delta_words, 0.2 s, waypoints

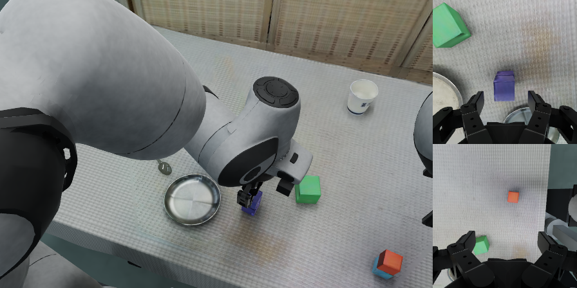R 349 514 236, 0 100 -3, -34 -2 -94, 85. L 90 708 341, 0 100 0, -50 0 -86, 62. Camera 812, 1 84 55, 100 -1 0

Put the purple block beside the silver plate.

L right 1 down 22 away 2 tipaway 0 open 1
